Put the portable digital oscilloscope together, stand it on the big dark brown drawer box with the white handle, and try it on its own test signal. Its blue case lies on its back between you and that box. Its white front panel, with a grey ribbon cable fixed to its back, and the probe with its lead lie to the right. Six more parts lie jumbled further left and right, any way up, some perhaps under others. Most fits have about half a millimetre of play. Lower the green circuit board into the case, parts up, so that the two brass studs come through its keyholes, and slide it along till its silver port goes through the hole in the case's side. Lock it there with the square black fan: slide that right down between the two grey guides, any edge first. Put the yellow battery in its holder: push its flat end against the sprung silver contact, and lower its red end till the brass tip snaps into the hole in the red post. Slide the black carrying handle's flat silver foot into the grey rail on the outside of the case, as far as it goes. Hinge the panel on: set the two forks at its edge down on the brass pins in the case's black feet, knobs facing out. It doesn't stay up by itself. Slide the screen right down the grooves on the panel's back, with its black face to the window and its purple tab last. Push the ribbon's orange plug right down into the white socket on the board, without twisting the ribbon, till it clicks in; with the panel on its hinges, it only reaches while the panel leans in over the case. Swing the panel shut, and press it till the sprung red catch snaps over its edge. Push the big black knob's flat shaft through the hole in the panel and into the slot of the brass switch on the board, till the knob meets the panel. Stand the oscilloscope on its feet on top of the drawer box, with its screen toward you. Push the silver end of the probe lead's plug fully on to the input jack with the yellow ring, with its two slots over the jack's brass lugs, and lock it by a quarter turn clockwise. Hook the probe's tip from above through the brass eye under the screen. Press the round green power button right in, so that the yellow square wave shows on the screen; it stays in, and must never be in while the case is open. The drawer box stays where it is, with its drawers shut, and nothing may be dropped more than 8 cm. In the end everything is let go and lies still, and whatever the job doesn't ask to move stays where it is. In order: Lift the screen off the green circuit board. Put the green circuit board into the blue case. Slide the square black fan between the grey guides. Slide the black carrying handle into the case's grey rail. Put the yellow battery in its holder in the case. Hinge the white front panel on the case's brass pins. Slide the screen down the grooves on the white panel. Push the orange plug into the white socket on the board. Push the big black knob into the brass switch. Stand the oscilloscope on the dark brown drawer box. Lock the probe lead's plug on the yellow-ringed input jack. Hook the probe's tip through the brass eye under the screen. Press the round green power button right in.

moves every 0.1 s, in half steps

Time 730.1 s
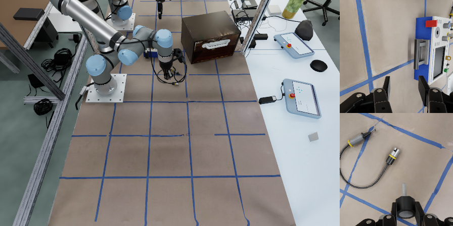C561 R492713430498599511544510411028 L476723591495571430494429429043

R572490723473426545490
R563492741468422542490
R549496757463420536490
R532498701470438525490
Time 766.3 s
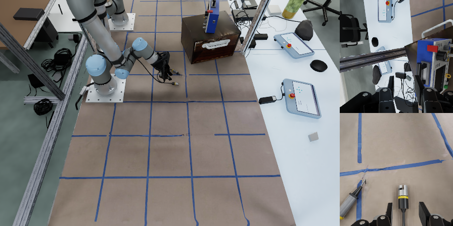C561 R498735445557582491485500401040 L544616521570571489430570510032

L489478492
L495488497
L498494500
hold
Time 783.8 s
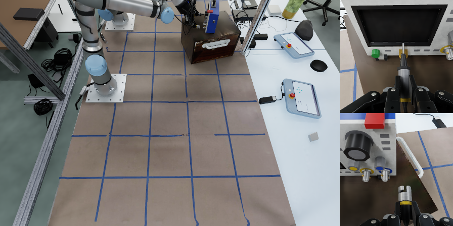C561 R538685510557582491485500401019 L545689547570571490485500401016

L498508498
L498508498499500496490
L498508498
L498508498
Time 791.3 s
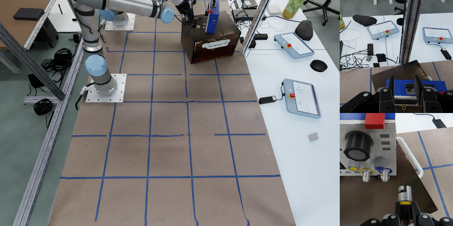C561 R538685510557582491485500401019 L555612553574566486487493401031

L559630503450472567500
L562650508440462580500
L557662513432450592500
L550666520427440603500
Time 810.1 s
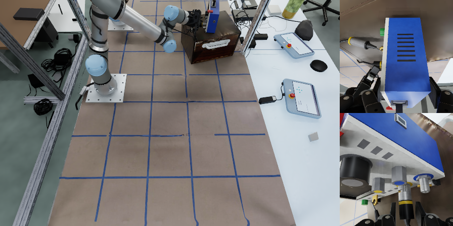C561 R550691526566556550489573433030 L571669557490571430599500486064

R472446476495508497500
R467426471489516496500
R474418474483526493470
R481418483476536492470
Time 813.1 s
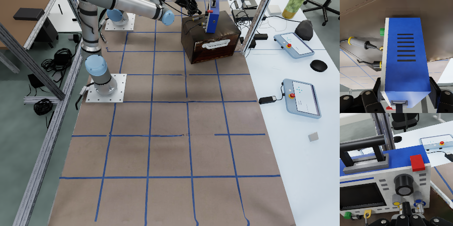C561 R547672524582557496484517403000 L571669557490571430599500486064

hold
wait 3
R506500499
R512500498
R516500497
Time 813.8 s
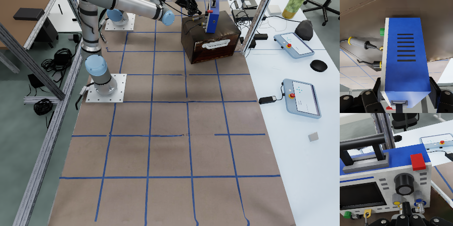C561 R547672524582557497484517403000 L570669557490571430599500485064

R520500497
R520500497
R520500497
R518500497
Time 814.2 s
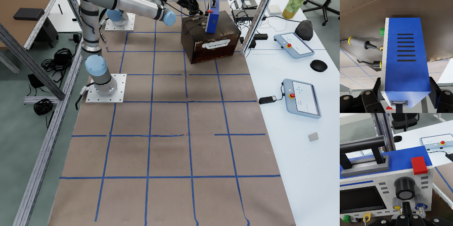C561 R549672523582557497484518403000 L570669557490571430599500485064

R514500498
R510500498
R508498499
R508498497
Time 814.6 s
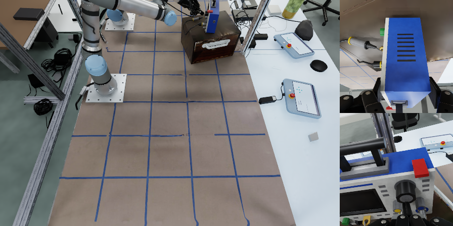C561 R551672523582557497484518403000 L570669557490571430599500485064

R508498497
R506500497
R506500499
R504500499
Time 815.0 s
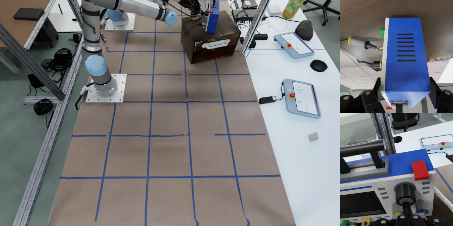C561 R552672523582557497484518403000 L570669557490571430599500485064

R504500499
hold
R504500499
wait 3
R500500500
R496500501
R494500501
R494500501
R492500501
R466470505
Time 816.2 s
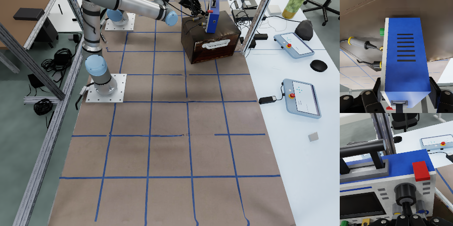C561 R552673523582557497484517403000 L571669557490571430599500485064

R443438509
R444438507
R454450505
R470468503
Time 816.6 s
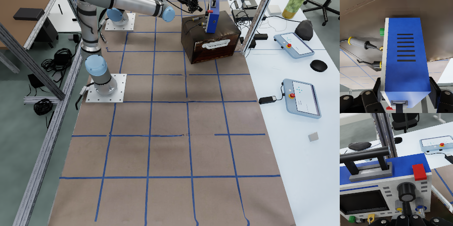C561 R547667524582557497484517403000 L570669557490571430599500485064

R482482501
R490490502
R494494501
R496496501
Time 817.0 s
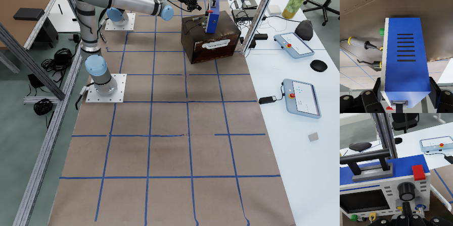C561 R545665524582557497484517403000 L570669557490571430599500485064

hold
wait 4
R507472519
R513442541
R513442541
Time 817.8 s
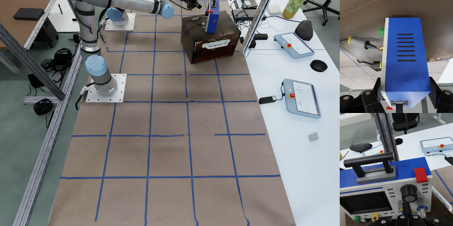C561 R546662526582557497484518403000 L570669557490571430599500485064

R509454533
R505474521
R504488512
R503496506
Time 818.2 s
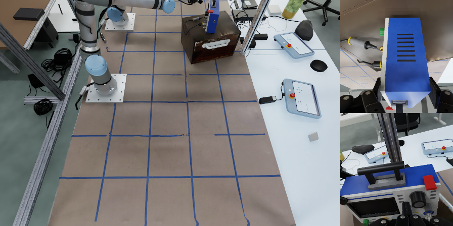C561 R546657529582557497484518403000 L570669557490571430599500485064

hold
hold
R509520519501498504500
R524566563502494514500
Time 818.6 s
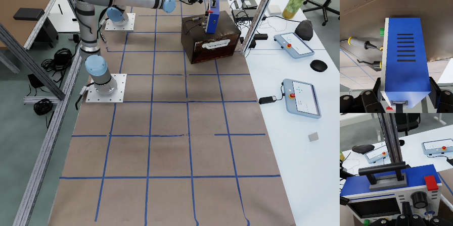C561 R547658530582557497484517403000 L570669557490571430599500485064

R542628621506492527500
R549686670509492541500
R540662648506494536500
R532676651506496538500
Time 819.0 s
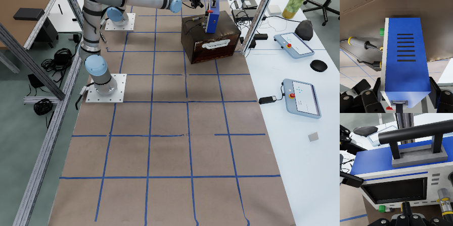C561 R552675546574567501484518403000 L570669557490571430599500485064

R520648622505496532500
R512610587503498522500
R505572556502498514500
R503540530501498508500
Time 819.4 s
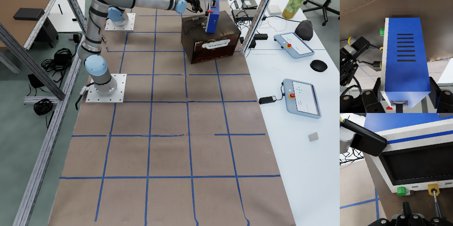C561 R554689558566575502484518403000 L570669557490571430599500485064

R500520514
R499510506
R499506504
R500502502
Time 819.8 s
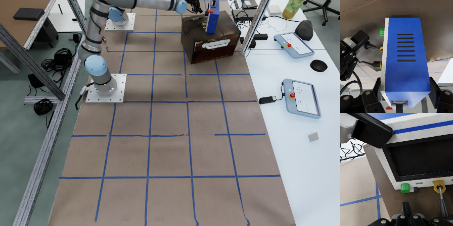C561 R554691559565576503484518403000 L570669557490571430599500485064

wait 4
R502500498
R504502497
R504502497
R506504497
R508504497
R508506499
R508504499
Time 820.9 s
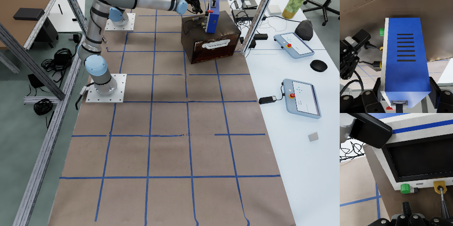C561 R555692559565576503484518403000 L570669557490571430599500485064

R508506499
R508506499
R508506499
R508504499
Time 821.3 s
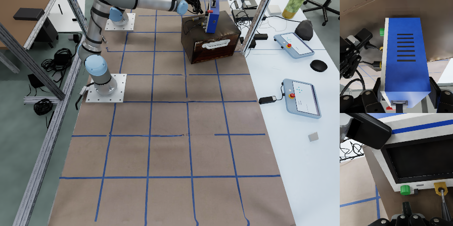C561 R556692559565576503484518403000 L570669557490571430599500485064

R508504499
R508504499
R508506499
R508506499
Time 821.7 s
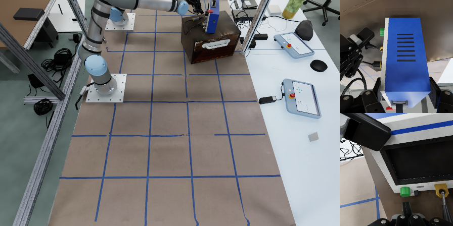C561 R557693559565576503484518403000 L570669557490571430599500485064

R508506499
R508504499
R508504499
R508504499
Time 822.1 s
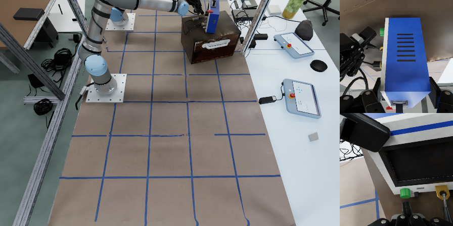C561 R557693559565576503484518403000 L570669557490571430599500485064

R506504499
R506504499
R506504499
R508504499
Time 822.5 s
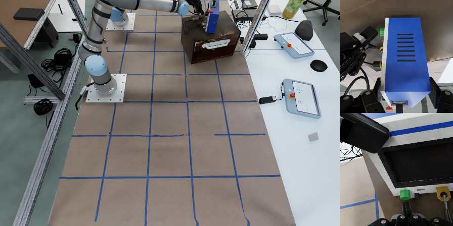C561 R558694558565576503484518403000 L570669557490571430599500485064

R508502499
R508502499
R508502499
R506502499
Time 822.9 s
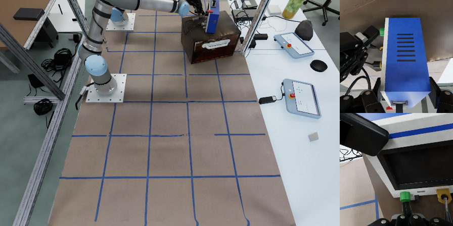C561 R559694558565576503484518403000 L570669557490571430599500485064

R506502499
R508500499
R508500499
R508500499
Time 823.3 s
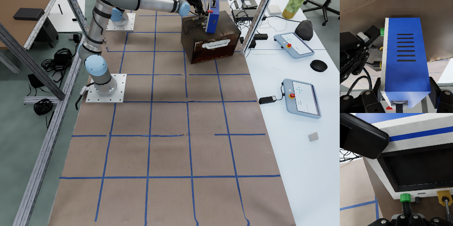C561 R560694558565576503484518403000 L570669557490571430599500485064

R508502497
R510502496
R510502496
R510502496
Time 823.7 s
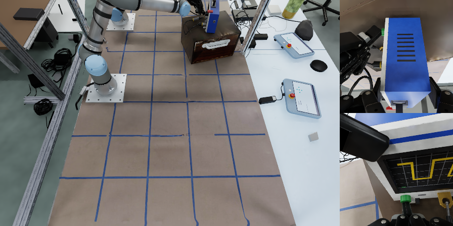C561 R560694558565576503484518403000 L571669557490571430599500485064

R508502497
R500500500
hold
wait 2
R490492500500500500530 L500500500500500500521
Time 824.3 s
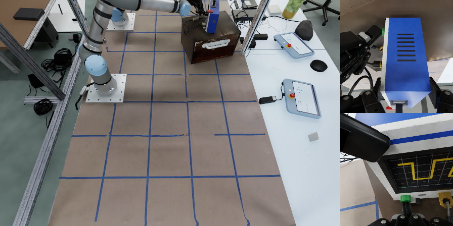C561 R560694558565576503484518403000 L571669556490571430599500485064

R479484497500500500530 L500502500500500500521
R471476498500502500530 L500502500500500500521
R471474498500502500530 L500502500500500500521
R469472497500502500517 L500502500500500500516
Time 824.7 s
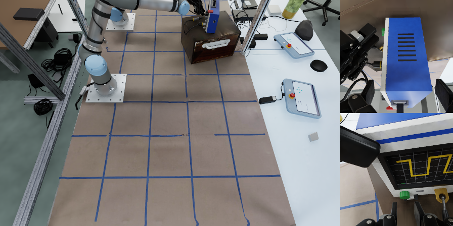C561 R558692558565576503484518403029 L571669556490571430599500485084

R469470495
R468466493
R466462491
R466460489
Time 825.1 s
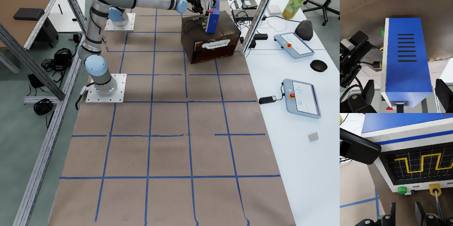C561 R555689557565576503483518403030 L571669556490571430599500485084

R466460489
R466460489
R468464491
R468464491 L501494504
